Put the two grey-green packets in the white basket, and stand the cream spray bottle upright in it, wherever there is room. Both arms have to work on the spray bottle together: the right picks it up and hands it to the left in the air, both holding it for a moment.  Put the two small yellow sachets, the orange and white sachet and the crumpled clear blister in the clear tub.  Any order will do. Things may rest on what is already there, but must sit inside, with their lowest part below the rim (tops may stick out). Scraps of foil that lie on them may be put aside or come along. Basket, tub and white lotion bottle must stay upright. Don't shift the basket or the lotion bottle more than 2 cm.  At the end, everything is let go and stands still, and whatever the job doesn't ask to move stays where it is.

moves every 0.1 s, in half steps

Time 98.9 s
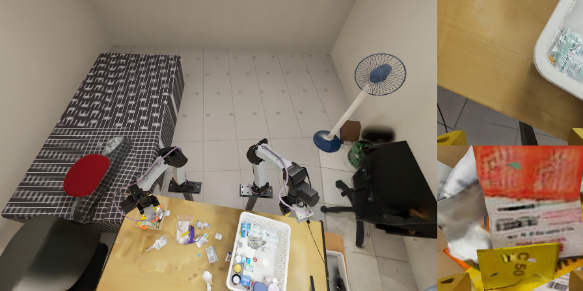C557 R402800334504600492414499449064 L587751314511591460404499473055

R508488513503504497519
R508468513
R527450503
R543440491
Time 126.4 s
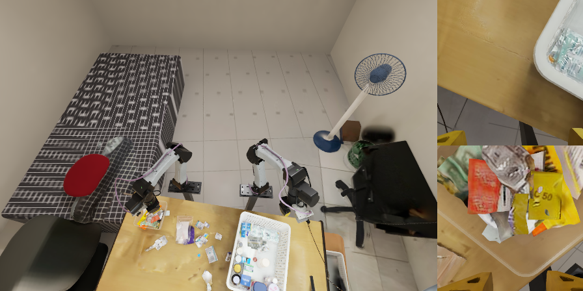C557 R411780332493600496441499581030 L587751314511591460404499473055

hold
hold
hold
hold
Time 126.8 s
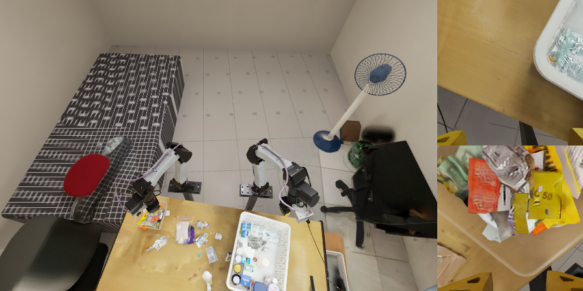C557 R411780333493600496441499581030 L587751314511591460404499473055

hold
hold
hold
hold
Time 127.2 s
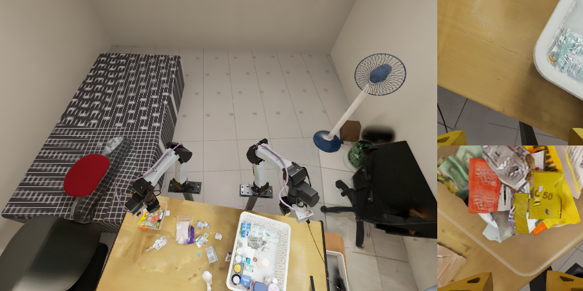C557 R411780332493600496441499581030 L587751314511591460404499473055

hold
hold
hold
hold
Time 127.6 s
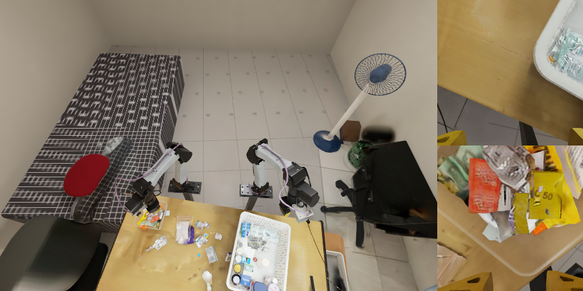C557 R411780332493600496441500581030 L587751314511591460404499473055

done
